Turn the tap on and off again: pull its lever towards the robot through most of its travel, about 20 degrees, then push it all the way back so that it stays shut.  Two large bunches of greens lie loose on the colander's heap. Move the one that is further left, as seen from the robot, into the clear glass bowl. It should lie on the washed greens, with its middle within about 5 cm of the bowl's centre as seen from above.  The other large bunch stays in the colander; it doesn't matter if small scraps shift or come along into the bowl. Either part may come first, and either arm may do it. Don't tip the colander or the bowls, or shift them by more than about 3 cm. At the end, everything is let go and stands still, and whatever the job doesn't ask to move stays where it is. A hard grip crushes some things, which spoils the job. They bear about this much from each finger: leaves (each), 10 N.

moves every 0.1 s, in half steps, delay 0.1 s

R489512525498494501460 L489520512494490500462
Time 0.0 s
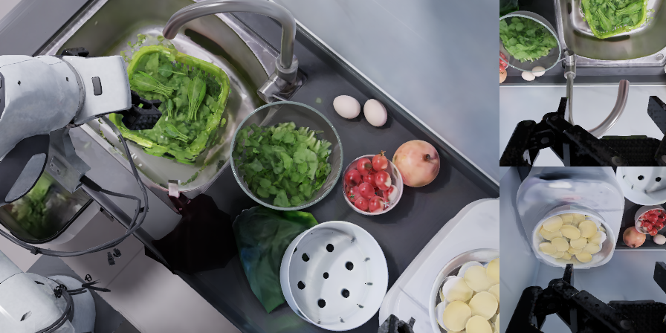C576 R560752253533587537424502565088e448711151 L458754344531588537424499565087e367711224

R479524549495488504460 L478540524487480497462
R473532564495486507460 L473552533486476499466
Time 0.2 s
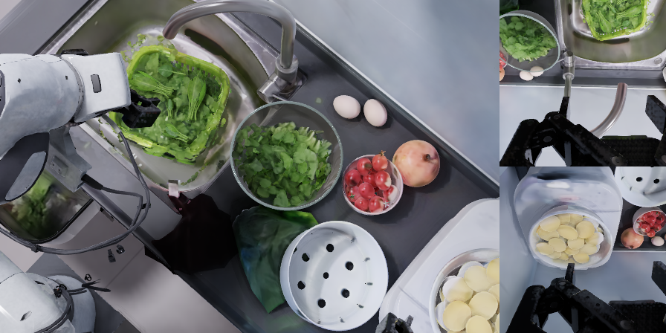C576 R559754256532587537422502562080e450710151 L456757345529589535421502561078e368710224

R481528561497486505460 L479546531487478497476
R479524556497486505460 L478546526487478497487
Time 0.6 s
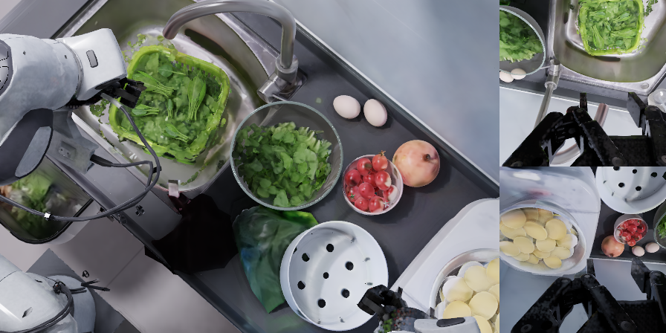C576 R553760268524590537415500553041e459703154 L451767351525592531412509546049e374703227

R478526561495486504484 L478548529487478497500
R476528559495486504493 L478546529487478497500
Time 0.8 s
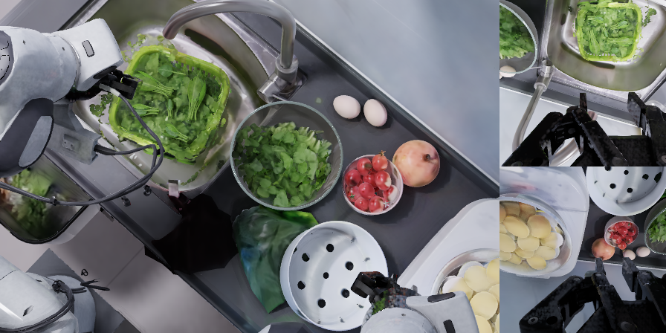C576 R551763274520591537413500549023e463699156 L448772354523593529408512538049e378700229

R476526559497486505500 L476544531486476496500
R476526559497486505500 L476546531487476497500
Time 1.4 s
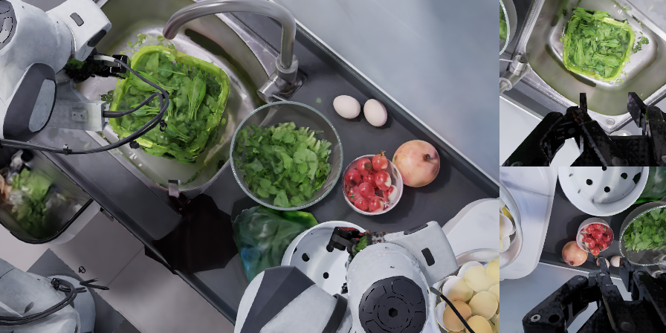C576 R543772292510593535406497534020e476689169 L440787362520596520402518510049e387691242

R478528561495486504500 L478546529487478497500
R478526561497486505500 L479546531487478497500
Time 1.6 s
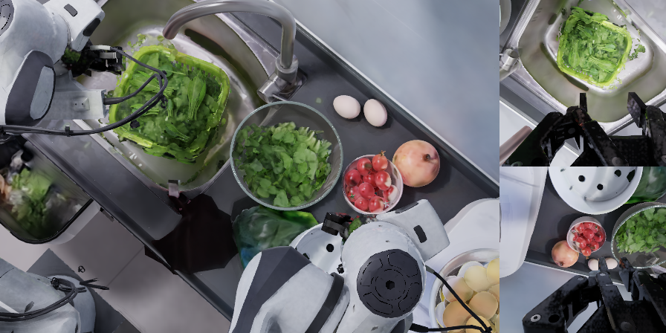C576 R540776298507594533405496530020e480687174 L438792365520597517402520500049e390688247

R478526561497486505500 L476546531487476497500
R476526559497486505500 L477548532485476497500
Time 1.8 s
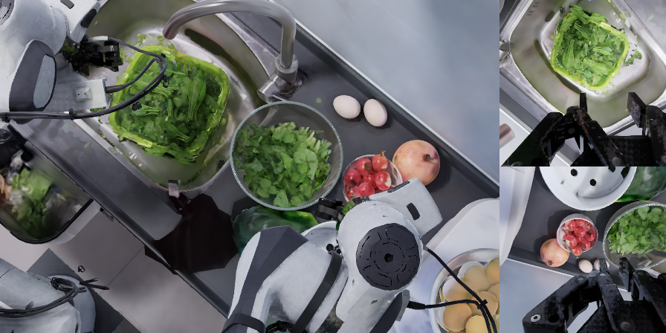C576 R538778304503595532403495525020e484685180 L435797368519597514403521491049e393686253

R476528559497486505500 L480548530485478497500
R476528559497486505500 L486548530486478496500
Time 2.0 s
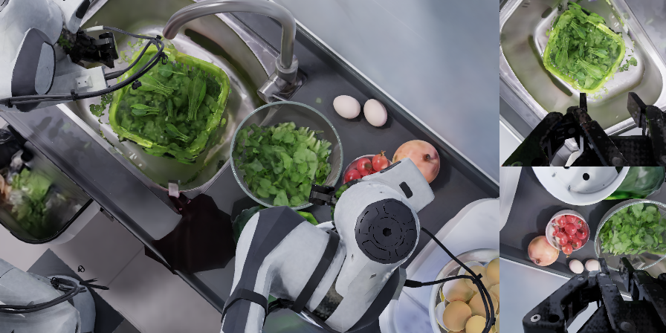C576 R535781310500595531402494520020e488684187 L432802371519598510404521481049e397685260

R476528559495486507500 L488550529487476497500
R475526560495486507500 L489552527487476497500
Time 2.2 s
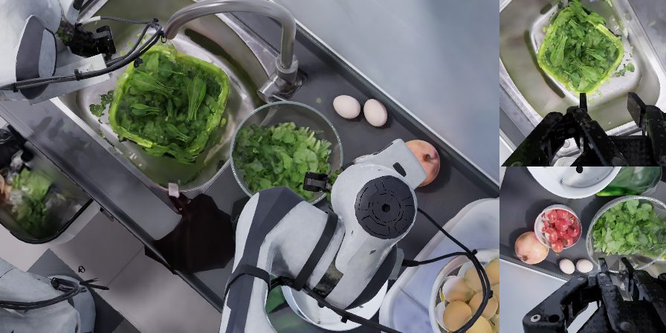C576 R532785316497596529401492515020e491684193 L431807373519598507406521472049e400684268

R476526559497486505500 L493554529486476496500
R476526559497486505500 L498554528486476496500
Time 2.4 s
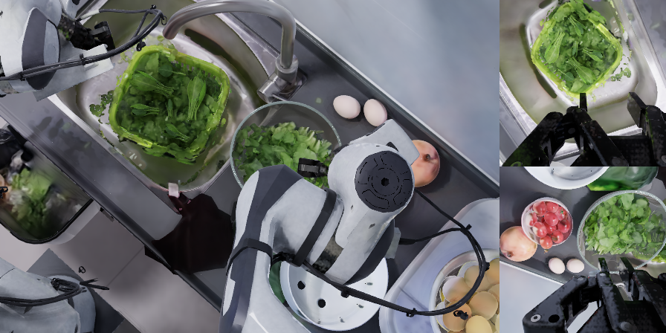C576 R530788322493596527401490510020e493684200 L429812376520598504410520462049e404684275

R475528557495486504500 L499554527487476497500
R476528559494486505500 L503554526487478497500
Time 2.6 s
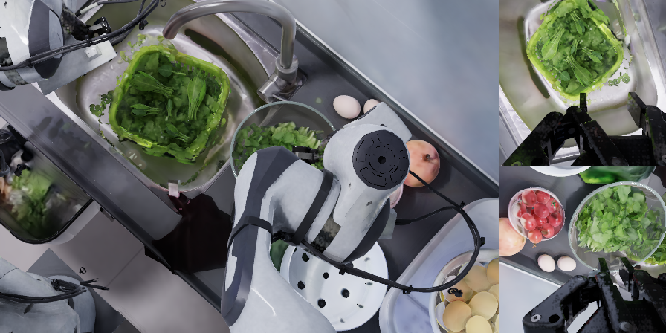C576 R527791328490596526401489504020e495685207 L429818378521598500414518453049e408685282

R476528559495486507500 L504556523487478497500
R476526559495486507500 L508556522487480497500
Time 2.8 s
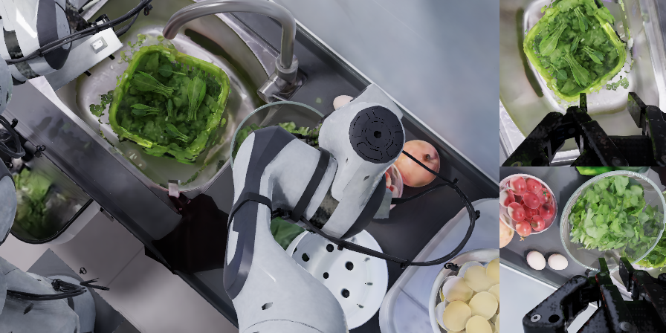C576 R524794334487597523401487499020e498686214 L429824381522598498418517445049e412687289

R476526559497486505500 L512556521487480497500
R476528559495486504500 L515552521486480496500
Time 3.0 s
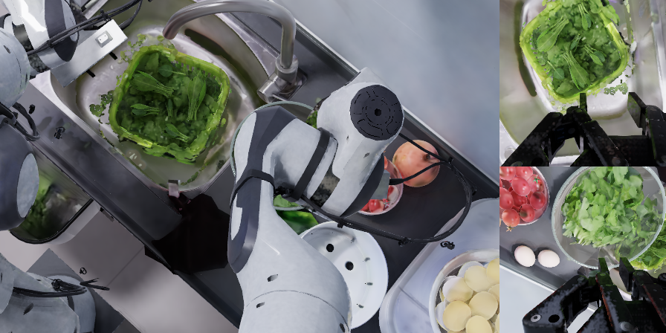C576 R522797340484597521401485494020e499688221 L429830383522597495423515438049e417689296

R479530556495486507500 L514552520489480496500
R483532554494488505500 L514546517489482496500
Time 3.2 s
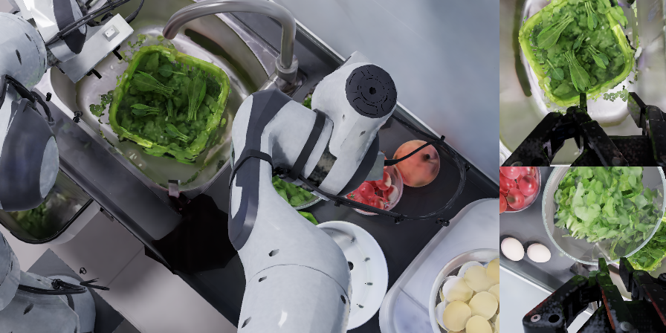C576 R519800345482597518402484489020e501691227 L431836385524597492428512431049e421693302

R484532553497488505500 L516544513490484498500
R486532546497488503500 L514540514490484498500
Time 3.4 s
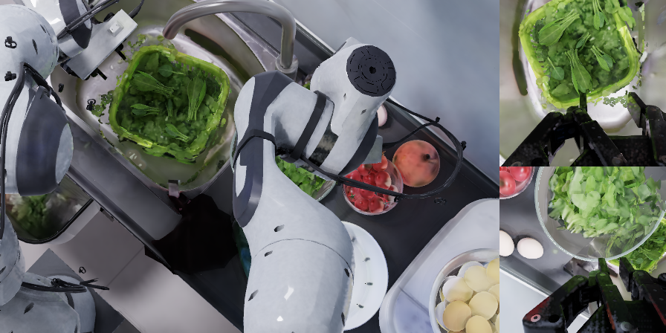C576 R518803351479596516403481485020e503695234 L432840386525596490433510426049e423696307

R491532542495490504500 L513540515492484496500
R494530536495492504500 L512538511492488496500
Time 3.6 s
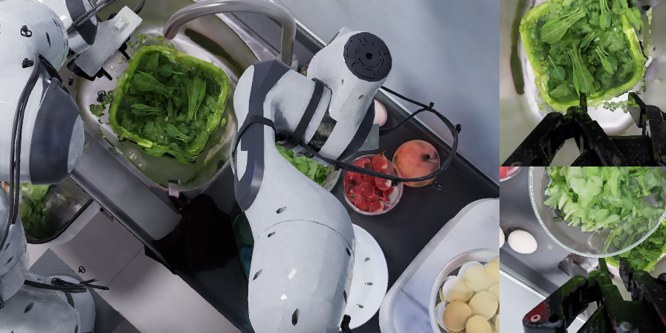C576 R516807355477596514404480482020e504698239 L433845387527596489438508422049e425699311

R496528535497492503500 L512534511493488498500
R496528529498492501500 L512530511493488498500
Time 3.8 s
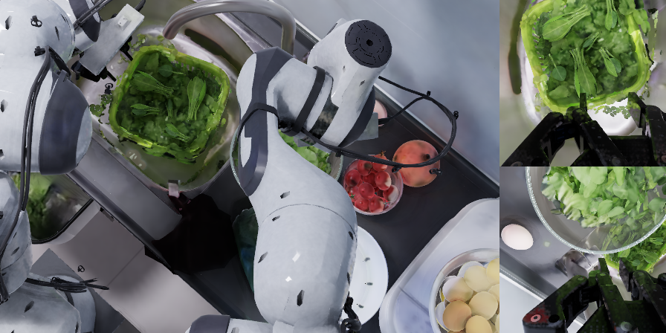C576 R515810359476596512405478479020e506702243 L434848388528595487441506419049e427701315

R496526529497492503500 L512528511493488498500
R496524527497494503500 L509528508493490498500
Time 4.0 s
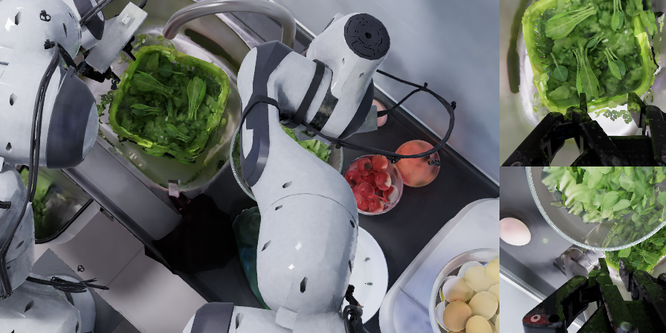C576 R515813362475596511405478476020e507705247 L435851389529595486445505417049e428704317

R499520524498496501500 L509526508496492498500
R499510514 L507516505
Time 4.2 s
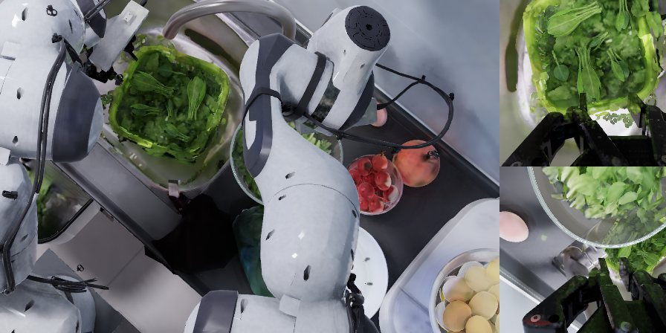C576 R515816365474596509406477475020e507708250 L436854390530594485448503415049e429706319

R498508510498496501500 L505512506497496500500
R498510510 L505512506497494500500
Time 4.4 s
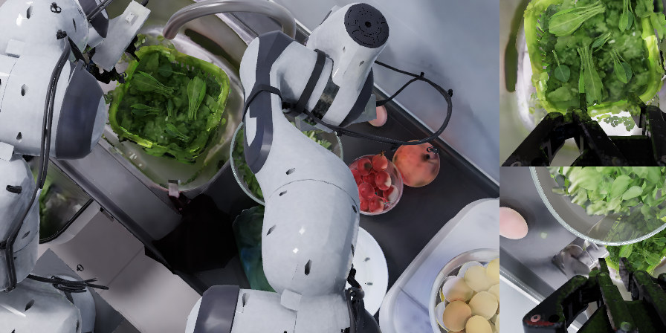C576 R514817366473596509406476474020e508709251 L437856390530594485449503414049e429707321

R499514514 L507516505496494498500
R501510510500498500500 L503512503
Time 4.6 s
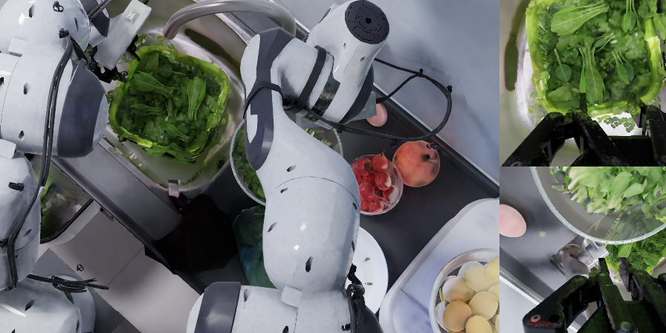C576 R514818367473596508407476473020e508710252 L437857390531594484451501413049e429708321

R499506508 L503508503
R499508508498496501500 L504508505499496498500
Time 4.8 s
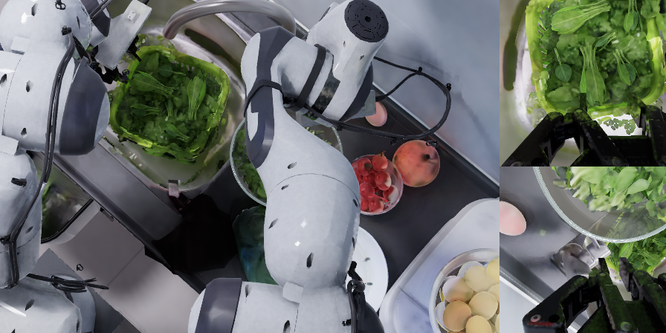C576 R514819368473596508407476473020e508712253 L437858391531594484452501412049e430709322

R498512510 L507514505497494500500
R501508510 L504512505
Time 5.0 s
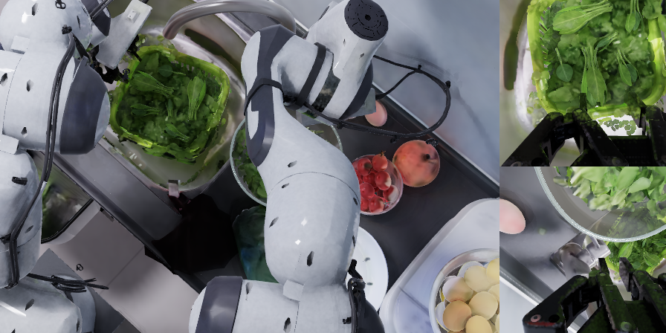C576 R514820368472596507407475472020e509713254 L438859391531594484453501412049e430709323

R501502504 L504506502
hold
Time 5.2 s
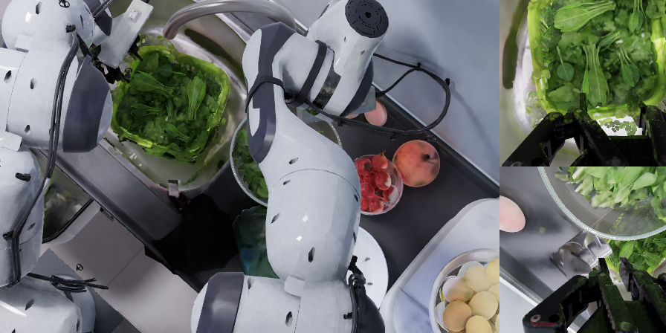C576 R514820369472596507408475471020e509714255 L438860391531594484454500411049e430710324

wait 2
R500522500495496504500
R498544501492494506500
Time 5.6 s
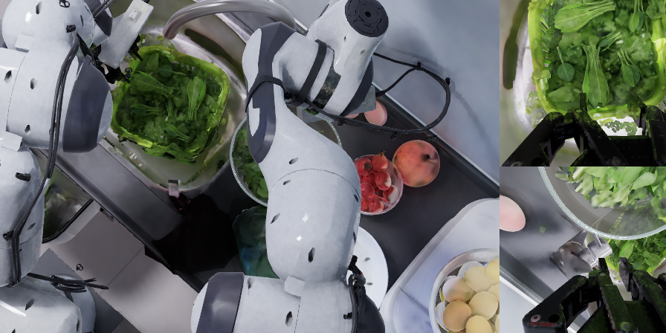C576 R514821369472596506408475471020e509715256 L438860391531594484454500411049e430710324

R502554506494494508500
R502548506495494507500
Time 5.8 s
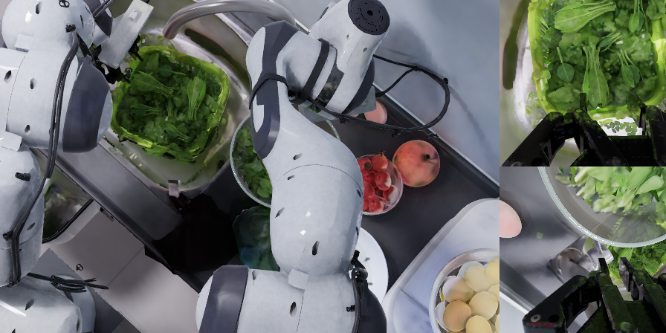C576 R514826369469595503409471470020e510718258 L438860391532594484454500411049e430710324

R496532501495496507500
R493530504497498505500
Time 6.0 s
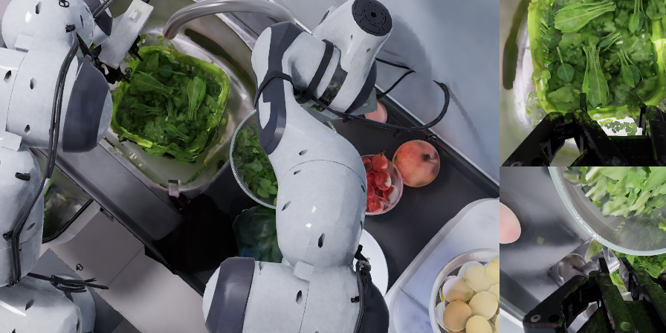C576 R514831369467594500410469469020e512722260 L438860391532593484454500411049e430710324

R491532505
R490532503
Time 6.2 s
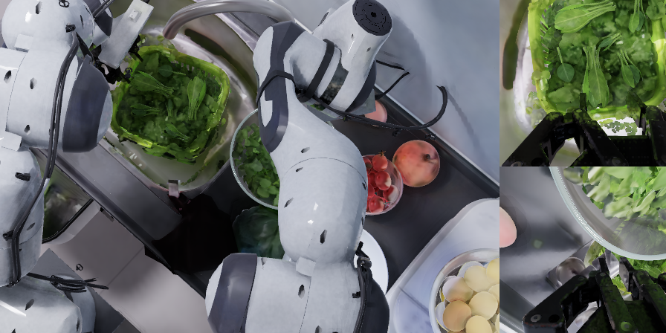C576 R513834369466594499411467469020e512724262 L438860391532593484454500411049e430710324

R494516502
R496508501500500500493
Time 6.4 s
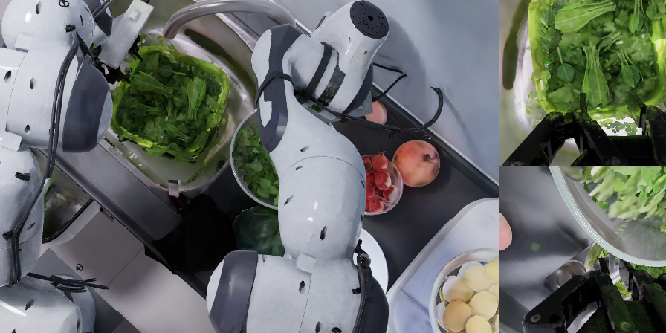C576 R512837369466594499411467469020e512726263 L438860391532593484454500411049e430710324

R497506500500500500493
R497508500500500500482
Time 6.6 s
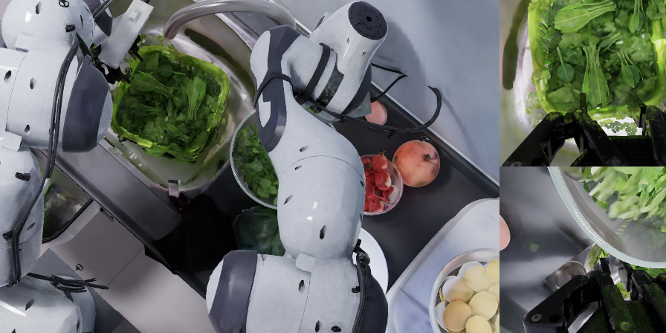C576 R512838369466594499411467469015e512726263 L438860391532593484454500411049e430710324

R498506501500500500487
R500502503502500499490
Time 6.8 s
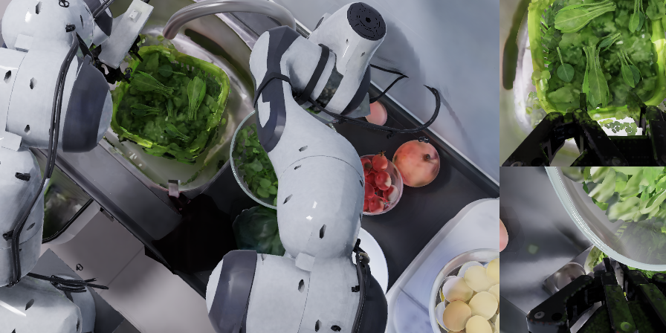C576 R511838369465594498411467469009e512726263 L438860391532593484454500411049e430710324

R505500503502500499492
R505500503502500499492
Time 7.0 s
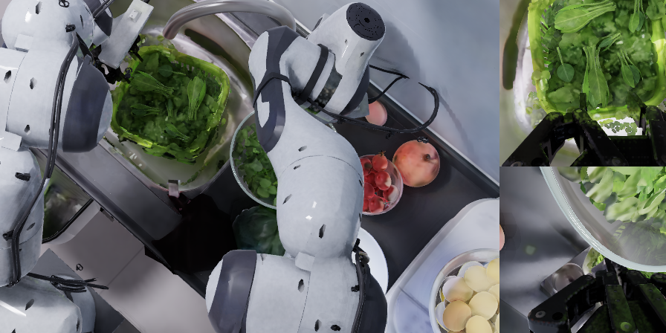C576 R511838369465594498411466469008e512726263 L438860391532593484454500411049e430710324

R505500503502500499492
R505500503
R505500503
R505500503
R505500503
R500500503504498499492
R496502501506496500492
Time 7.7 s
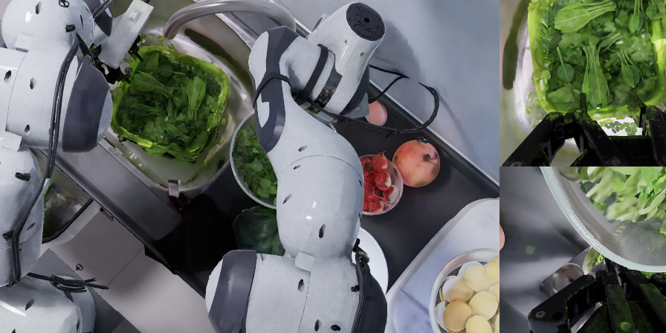C576 R511838369465594498411467468008e512726263 L438860391532593484454500411049e430710324

R492504499503502500492
R489504499500508500493
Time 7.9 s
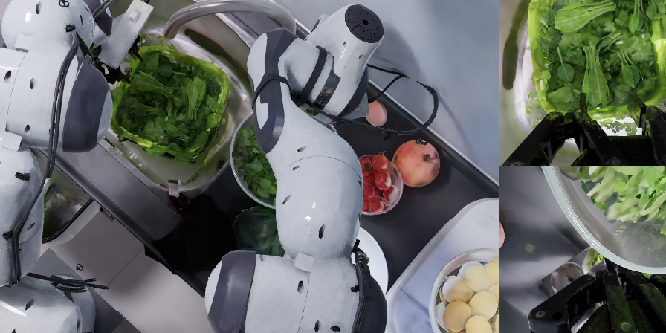C576 R511839369466594499412467467007e512725263 L438860391532593484454500411049e430710324

R485506497496522501493
R480508498491532502493
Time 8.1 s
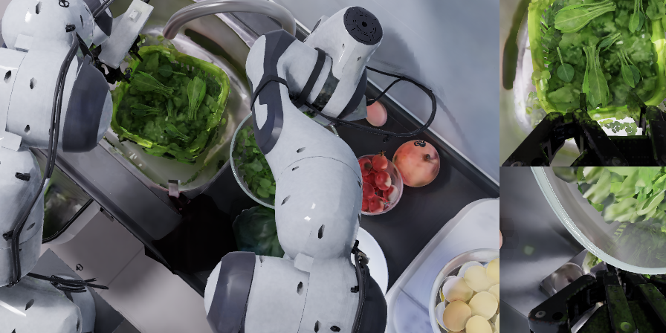C576 R510839369466594500410467471007e512725262 L438860391532593484454500411049e430710324

R482508500488534502493
R481508503488534502493
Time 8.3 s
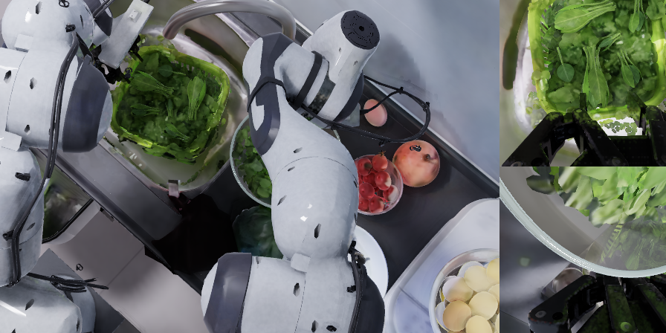C576 R509839368466594501407466484007e511724262 L438860391532593484454500411049e430710324

R487504503496520501493
R493502504
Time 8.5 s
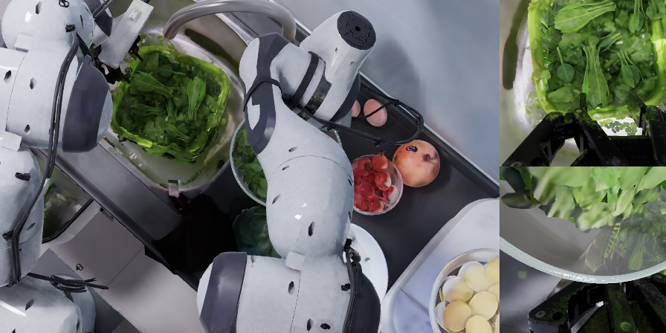C576 R508840368466594501406466495007e510724262 L438860391532593484454500411049e430710324

R493500504
R493500504
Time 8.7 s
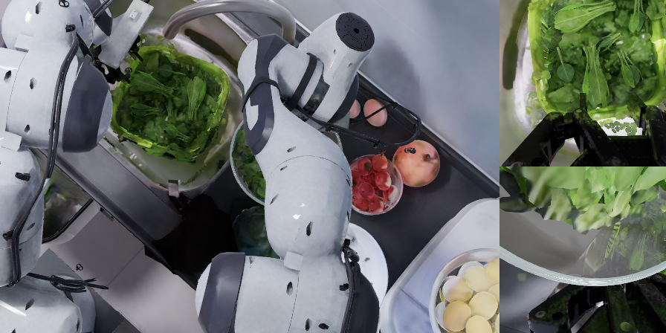C576 R508840368466594501406466497007e509724262 L438860391532593484454500411049e430710324

R493500504
R493500504
R493500504
R493500504
R500498503504488502493
R505494503508474501493
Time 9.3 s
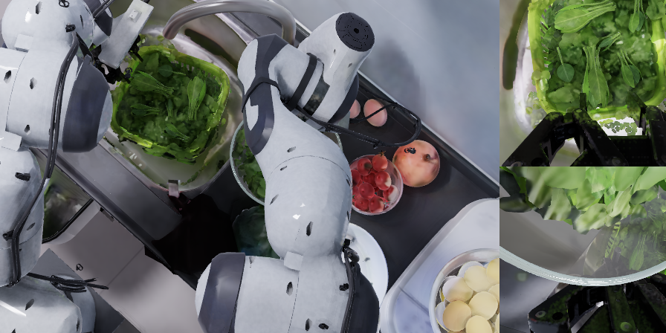C576 R508840368466594501406466495007e509724262 L438860391532593484454500411049e430710324

R509494505510470502493
R509494505508470501493
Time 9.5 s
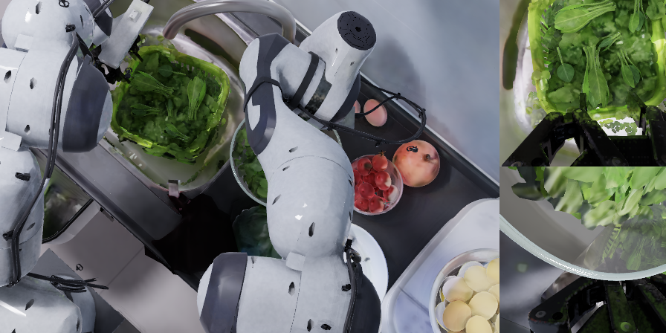C576 R508839368466594501407466484007e510724262 L438860391532593484454500411049e430710324

R508496504510470499493
R507498505510470499493
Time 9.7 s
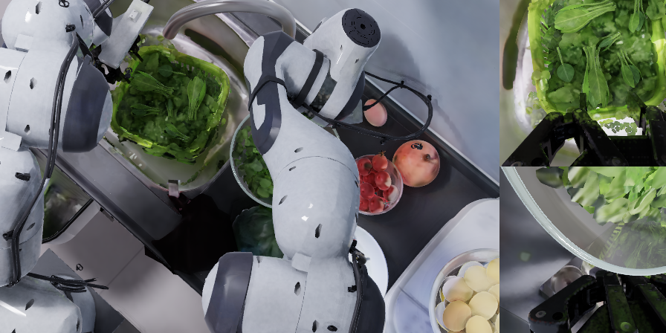C576 R510839369466594500410467473007e511725262 L438860391532593484454500411049e430710324

R507498505510470502493
R505498506510470502493
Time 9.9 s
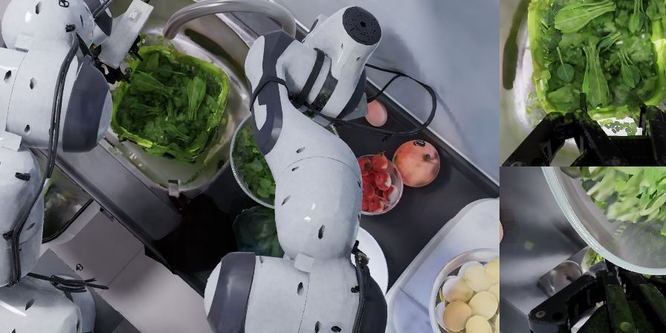C576 R510838369466594500413469461007e512725262 L438860391532593484454500411049e430710324

R506500508508470501493
R505500509510470499493
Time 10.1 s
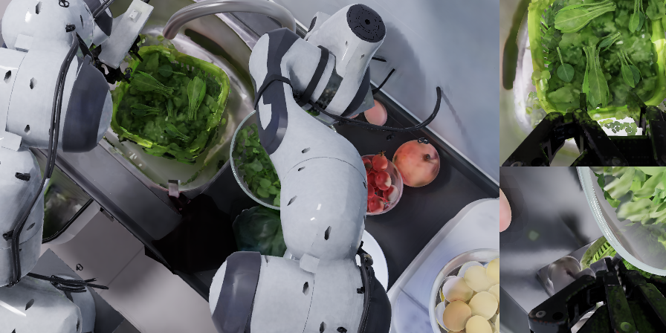C576 R511838369466594499418470451007e513726262 L438860391532593484454500411049e430710324

R502502506506482500514
R502502506503496500507
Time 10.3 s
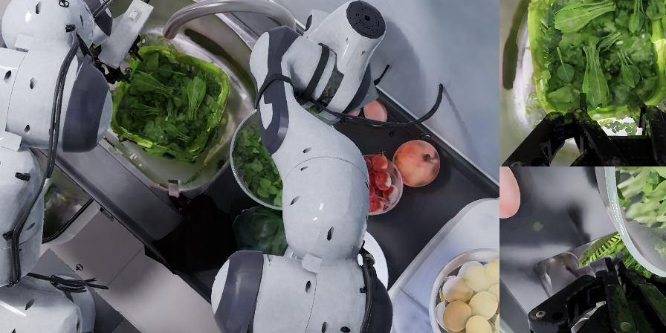C576 R511838369466594498423471443007e514727263 L438860391532593484454500411049e430710324

R502502506503500500506
hold
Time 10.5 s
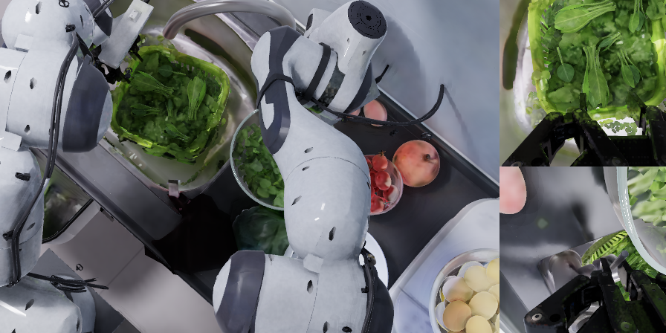C576 R512838370466594499424472442015e514727263 L438860391532593484454500411049e430710324

hold
hold
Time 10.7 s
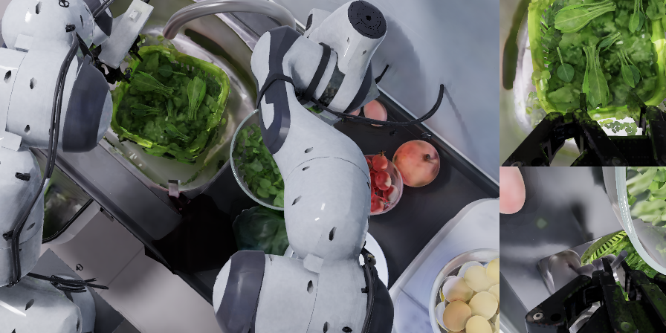C576 R512838370466594499424472442014e514727263 L438860391532593484454500411049e430710324

hold
hold
hold
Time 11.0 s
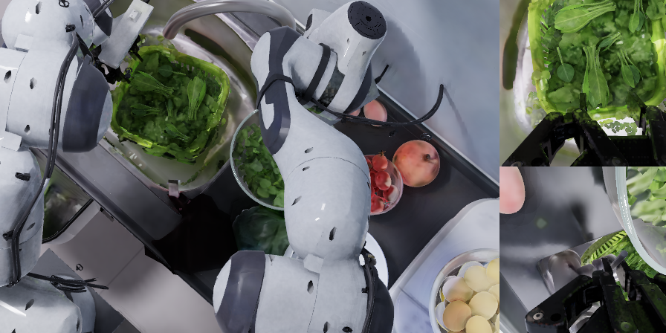C576 R512838370466594499424472442014e514727263 L438860391532593484454500411049e430710324

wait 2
R503490500497510500500
R507478499496520498500
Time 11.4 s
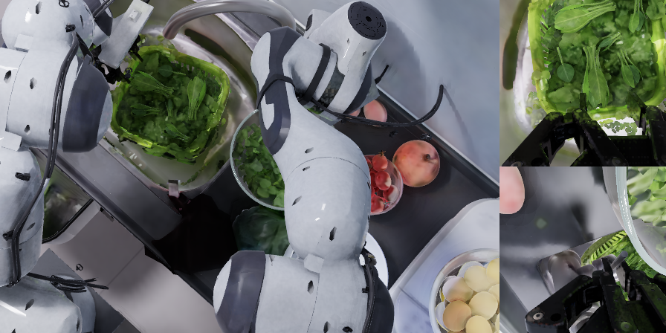C576 R512838370466594500423471443014e514727263 L438860391532593484454500411049e430710324

R509460498496526495500
R510450497496526495500
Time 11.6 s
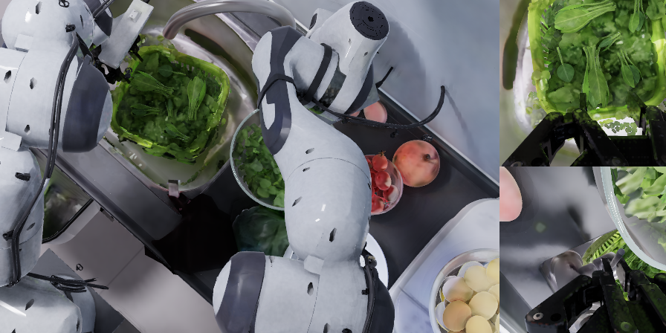C576 R513836371466594501418471450014e514725262 L438860391532593484454500411049e430710324

R502428493496530493500
R496410493498536491500
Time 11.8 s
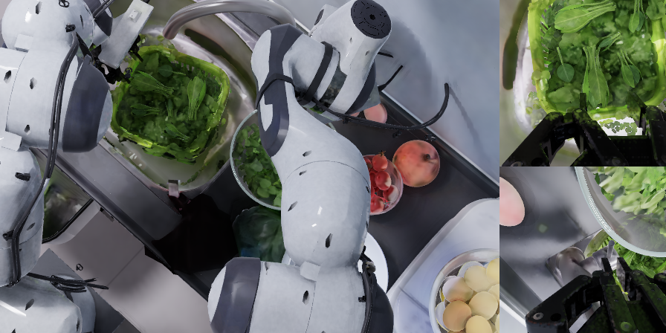C576 R514830371468595504413472460014e512721259 L438860391532593484454500411049e430710324

R494436492500522494500
R495480491
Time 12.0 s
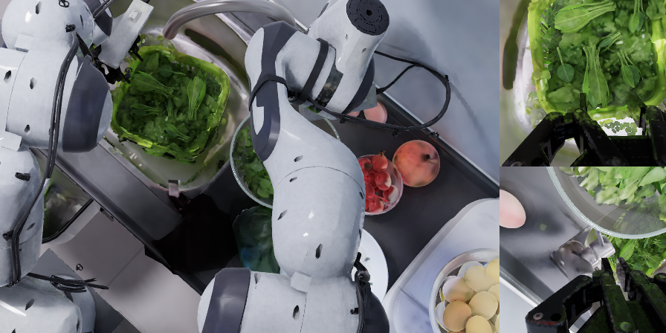C576 R513820370472596507408475470013e510715256 L438860391532593484454500411049e430710324

R504518499
R504508505
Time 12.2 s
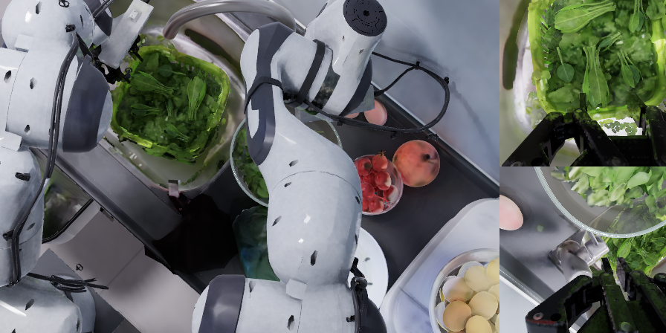C576 R513820369472596507408475471013e509713255 L438860391532593484454500411049e430710324

R496490501
R496492498
